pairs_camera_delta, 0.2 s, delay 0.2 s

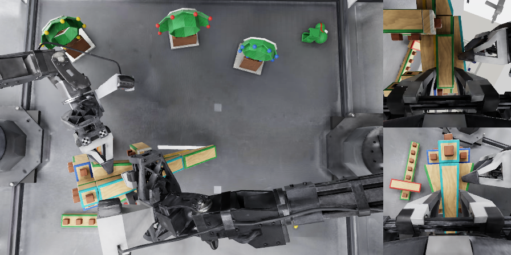R -124 110 515, -67 -5 74, -13 -97 -19, 31. L -167 75 532, 35 90 26, 43 9 -90, 31. Camera 712, 1 -9 -100

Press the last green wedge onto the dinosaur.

R: position x=+0 y=-1 z=-1 rotation rx=+0.3 ry=+0.0 rz=+0.3 grip=-31 | L: position x=-1 y=-1 z=+0 grip=-31
